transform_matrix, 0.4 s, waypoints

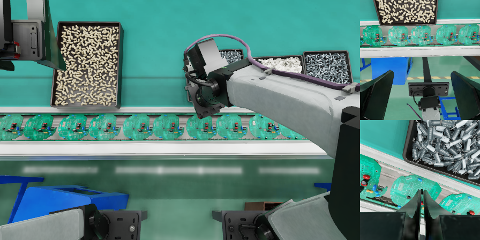R 312 -61 34, 34 16 -93, 39 -92 -1, 4. L 271 250 308, 46 -2 -89, -1 -100 1, 87. Camera 55 6 558, 41 0 -91, 0 -100 0
right matrix: 0.856 0.387 0.342 0.312 0.355 -0.922 0.156 -0.061 0.376 -0.012 -0.927 0.034; gripper: 0.004
left matrix: 0.888 -0.014 0.460 0.271 -0.007 -1.000 -0.016 0.250 0.460 0.011 -0.888 0.308; gripper: 0.087

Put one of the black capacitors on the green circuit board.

right matrix: 0.855 0.374 0.359 0.315 0.345 -0.927 0.147 -0.062 0.388 -0.001 -0.922 0.034; gripper: 0.001
